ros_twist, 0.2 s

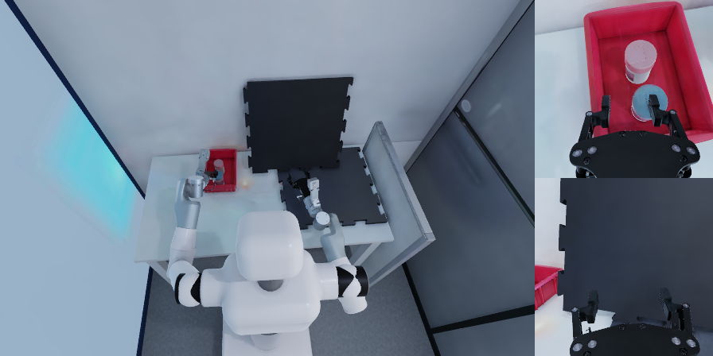R 552 -157 182, 95 32 8, 32 -95 2, 70. L 609 263 135, 77 -6 -64, -11 -99 -3, 44. Camera -196 26 1246, 56 -3 -83, -4 -100 1

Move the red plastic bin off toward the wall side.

right_twist: {linear: {x: 0.000, y: 0.000, z: 0.000}, angular: {x: 0.00, y: 0.00, z: 0.00}}
right_gripper: {position: 0.070}
left_twist: {linear: {x: 0.031, y: 0.115, z: -0.035}, angular: {x: -0.09, y: 0.67, z: 0.33}}
left_gripper: {position: 0.044}
